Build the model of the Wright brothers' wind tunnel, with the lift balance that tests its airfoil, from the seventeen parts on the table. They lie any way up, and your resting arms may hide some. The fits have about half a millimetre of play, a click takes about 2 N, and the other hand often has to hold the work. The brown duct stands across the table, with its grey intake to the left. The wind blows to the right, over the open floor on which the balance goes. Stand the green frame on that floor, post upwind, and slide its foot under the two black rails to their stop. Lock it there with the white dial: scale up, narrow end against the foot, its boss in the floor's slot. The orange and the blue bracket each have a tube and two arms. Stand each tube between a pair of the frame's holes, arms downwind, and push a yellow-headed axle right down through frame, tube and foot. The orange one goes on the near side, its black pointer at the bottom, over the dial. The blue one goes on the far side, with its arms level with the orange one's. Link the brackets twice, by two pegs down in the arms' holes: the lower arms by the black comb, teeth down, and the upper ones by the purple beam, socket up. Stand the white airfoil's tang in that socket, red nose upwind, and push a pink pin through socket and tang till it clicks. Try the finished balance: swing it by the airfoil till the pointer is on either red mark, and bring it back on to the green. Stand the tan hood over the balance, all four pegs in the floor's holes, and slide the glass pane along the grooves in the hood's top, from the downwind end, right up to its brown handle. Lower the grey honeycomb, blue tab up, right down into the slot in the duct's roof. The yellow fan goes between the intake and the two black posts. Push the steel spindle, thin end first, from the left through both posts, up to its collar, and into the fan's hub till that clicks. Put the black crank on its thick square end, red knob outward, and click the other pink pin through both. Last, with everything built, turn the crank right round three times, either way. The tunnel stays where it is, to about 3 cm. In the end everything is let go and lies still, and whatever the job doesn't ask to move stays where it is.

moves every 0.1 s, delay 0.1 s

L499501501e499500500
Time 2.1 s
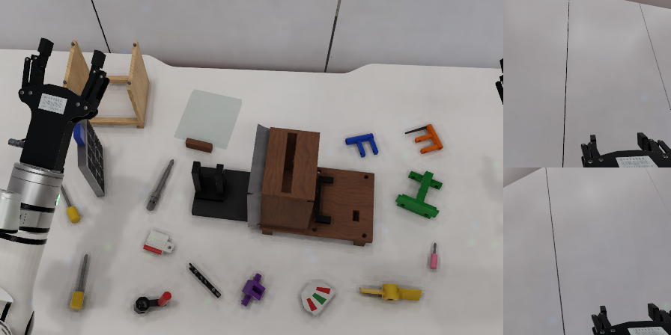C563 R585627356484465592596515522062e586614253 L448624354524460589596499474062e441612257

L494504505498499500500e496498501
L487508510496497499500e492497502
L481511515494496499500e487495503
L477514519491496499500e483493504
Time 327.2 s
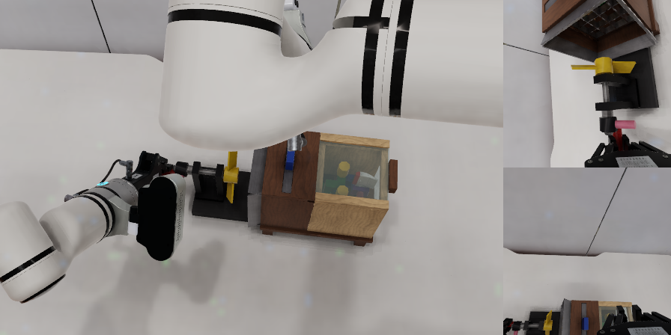C563 R521621337530582548595471491016e547541283 L469683341526572564490568427012e415600252

L495489482
L496484488
L497481492
L499479500
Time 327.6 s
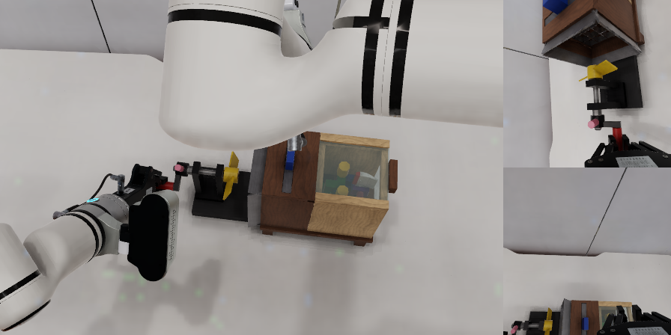C563 R521621337530582548595471491016e547541283 L468676335526572564491568427012e411598247

L501479506
L502483514
L502487518
L504493521
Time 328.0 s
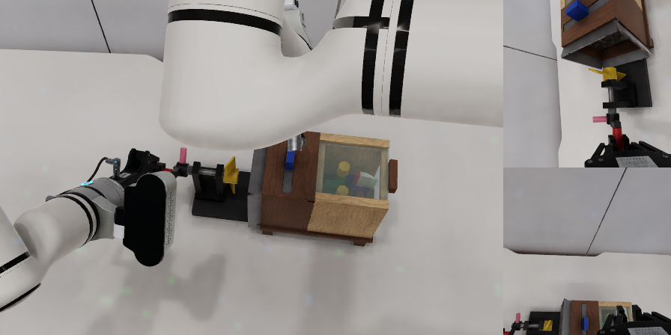C563 R521621337530582548595471491016e547541283 L468670339526572564491568427012e410595251

L505499522
L505507519
L506513516
L504518510
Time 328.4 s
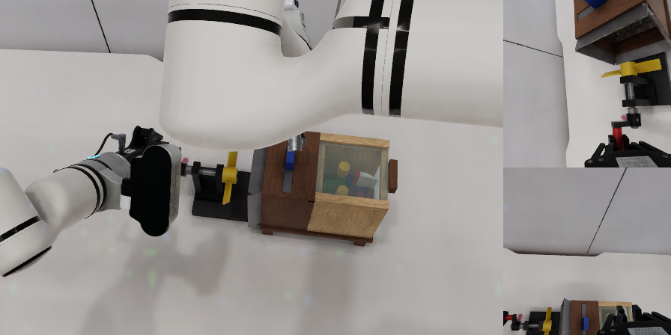C563 R521621337530582548595471491016e547541283 L469672348525572564491568427012e413595257

L503520505
L502520497
L501519492
L500512493
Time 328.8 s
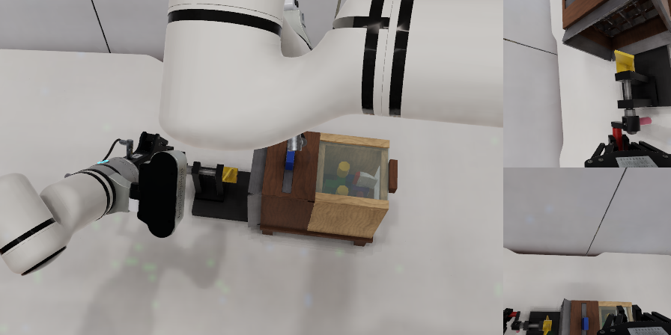C563 R521621337530582548595471491016e547541283 L469680347526572565491568428012e416598257

L499508490
L498506488
L498506487
L499503493
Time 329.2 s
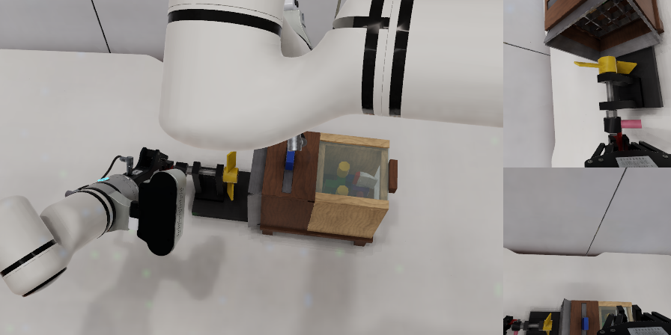C563 R521621337530582548595471491016e547541283 L469683343526572564490568427012e416600253

L499500494
L499499493
L498498493
L498497494
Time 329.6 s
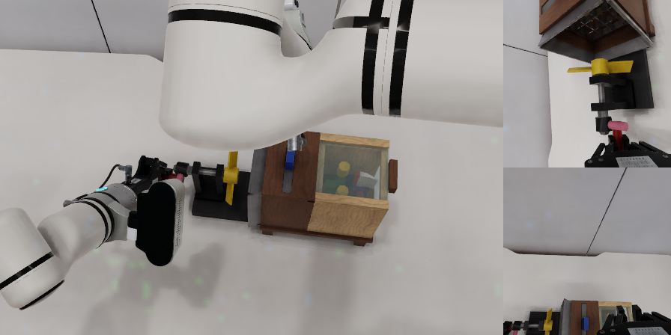C563 R521621337530582548595471491016e547541283 L469683340526572564491568427012e415601251

L498497494
L498497495
L498498497
hold
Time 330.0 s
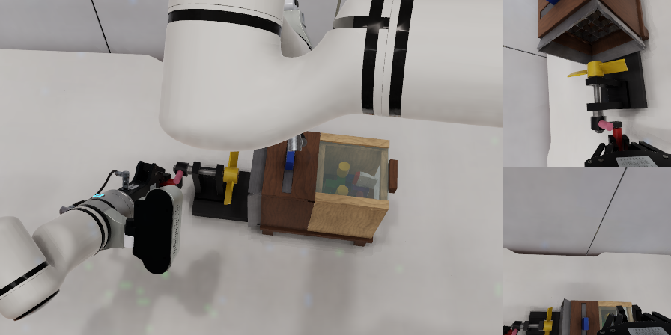C563 R521621337530582548595471491016e547541283 L468682338526572564491568427012e414601249

hold
hold
hold
L499500500500500500517
L499500500500500500517
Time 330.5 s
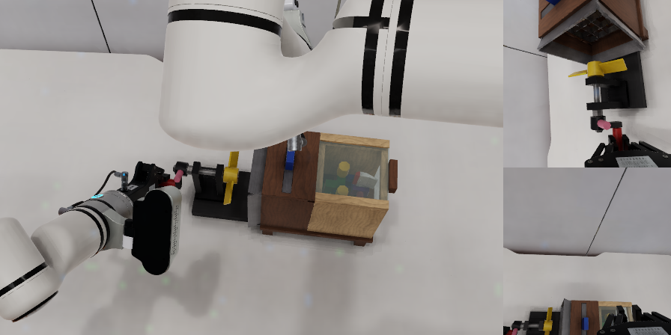C563 R521621337530582548595471491016e547541283 L468682338526572564491568427014e414601248

L500500500500500500513
hold
hold
hold
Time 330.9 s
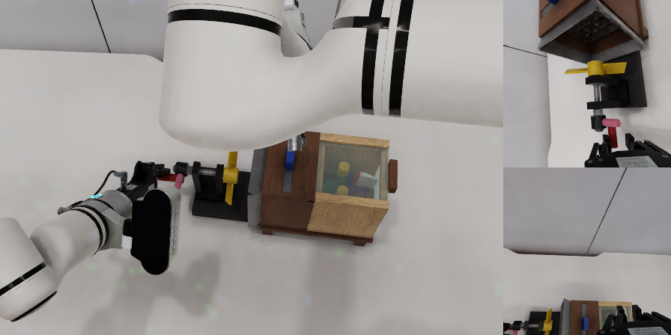C563 R521621337530582548595471491016e547541283 L468682338526572564491568427027e413600248

hold
L497493493
L495485487
L485478482
L478473479
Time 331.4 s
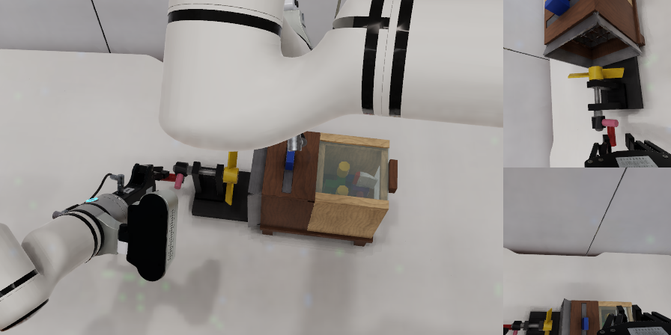C563 R521621337530582548595471491016e547541283 L467675334527572564491568428027e409597244

L470473481
L466474485
L469479490
L475483493
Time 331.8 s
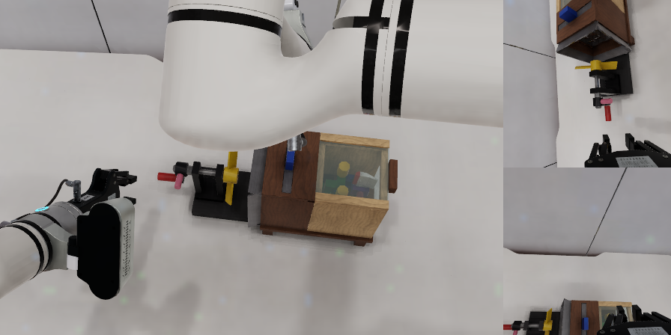C563 R521621337530582548595471491016e547541283 L457664327526572564491568427027e401587238

L486491496
L494497499
hold
hold
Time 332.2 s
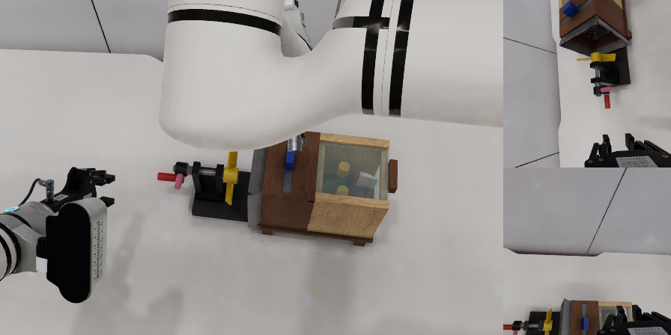C563 R521621337530582548595471491016e547541283 L453662326526572564491568427027e398582237

hold
hold
hold
hold
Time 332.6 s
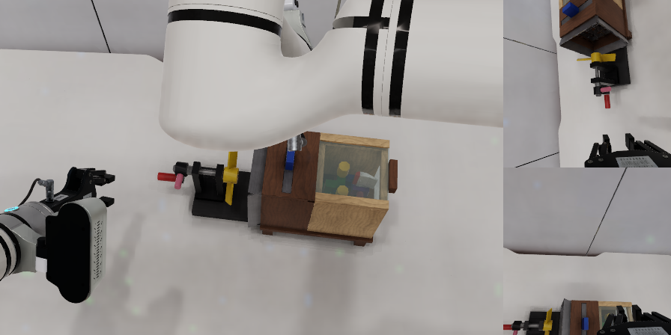C563 R521621337530582548595471491016e547541283 L453662326526572564491568427027e398582237

hold
hold
hold
hold
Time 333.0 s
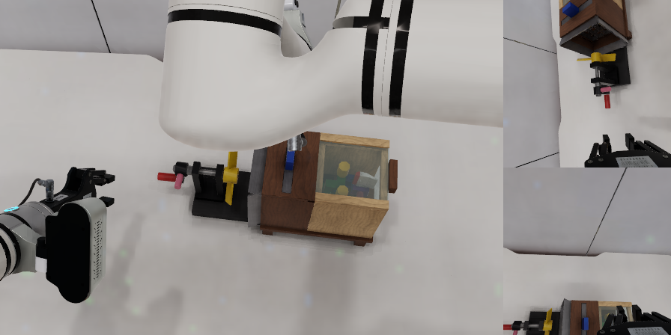C563 R521621337530582548595471491016e547541283 L453662326526572564491568427027e398582237

hold
hold
hold
hold
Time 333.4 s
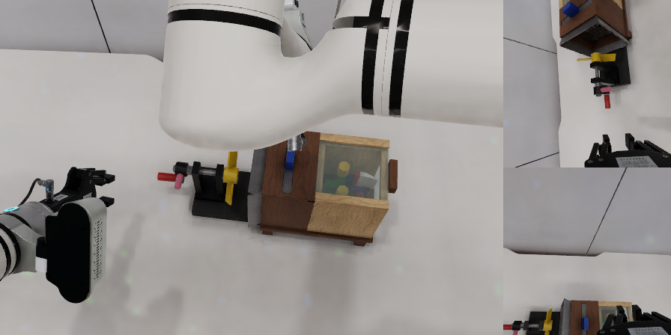C563 R521621337530582548595471491016e547541283 L453662326526572564491568427027e398582237

done
